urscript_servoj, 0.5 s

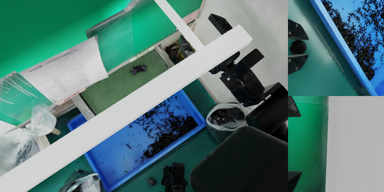R joints 24 -6 -3 -161 -5 32 0, 438 -223 610, 99 6 14, 5 -100 5, 103. L joints -8 38 -88 -106 48 18 50, 120 4 44, 42 -30 -86, -59 -81 0, 31. Camera 172 120 1214, 25 -17 -95, -56 -83 0
servoj([0.4155, -0.0992, -0.0545, -2.8020, -0.0804, 0.5615, 0.0081]) # right
rq_move(0) # right
servoj([-0.1388, 0.6573, -1.5346, -1.8442, 0.8296, 0.3102, 0.8645]) # left
rq_move(177) # left

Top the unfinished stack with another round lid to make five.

servoj([-0.1352, 0.6428, -1.5347, -1.8120, 0.8218, 0.2942, 0.8504]) # left
rq_move(194) # left
